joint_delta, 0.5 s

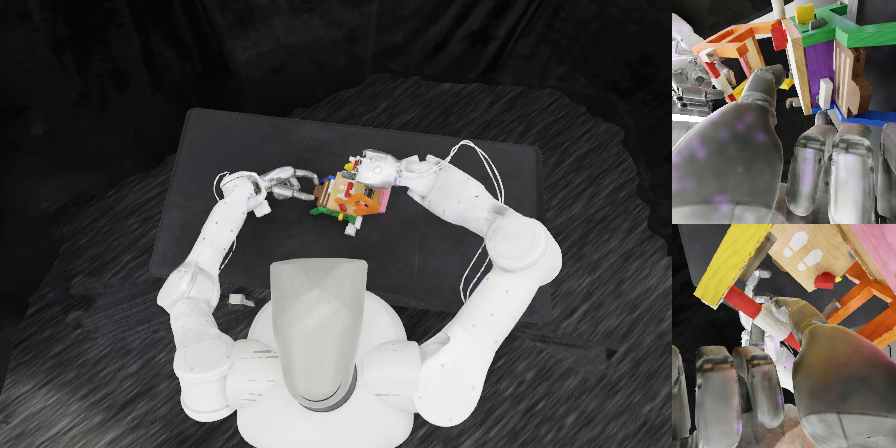R joints 110 -35 -47 84 -107 -44 17, 506 -60 236, 37 41 -83, -26 -82 -52, 17, tips -42 -82 196, -41 -107 197, -24 -78 98, -3 -82 92, 18 -87 80. L joints 44 -30 41 59 -69 37 2, 508 61 115, -32 -89 -33, 86 -13 -49, 57, tips -51 61 200, -50 128 200, -25 75 101, -5 78 96, 15 80 86. Camera 42 -27 1288, 30 1 -96, 2 -100 -1

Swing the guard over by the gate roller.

R493434523518481497540483r500500500 L500500500500500500500502t500501500i500500500l500500500
